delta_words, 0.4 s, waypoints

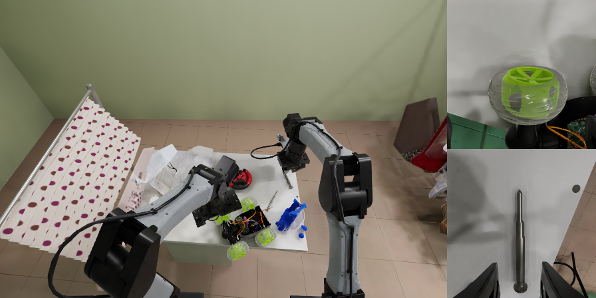R 239 736 524, 0 100 4, 98 -1 19, 33. L -29 705 333, 6 99 12, 92 -10 38, 97. Camera 788, -1 76 65, 100 1 0

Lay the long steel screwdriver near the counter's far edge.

R left 2 down 6 near 5 tipnear 1 close 1 L up 15 away 7 tipaway 4 ccw 2 tipright 1 open 1
